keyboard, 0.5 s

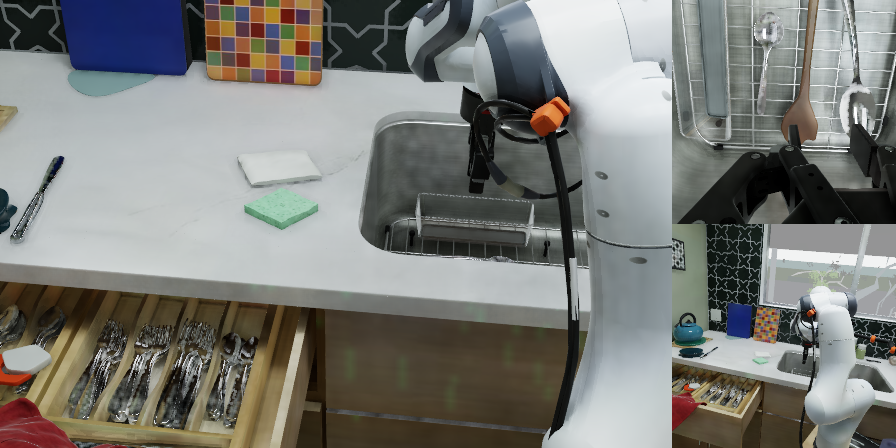R 220 740 1088, -2 100 2, -9 1 -100, 43. Camera 1002, 0 61 80, 100 0 0

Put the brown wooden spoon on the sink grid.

> d3 r29 w7 j1 z46
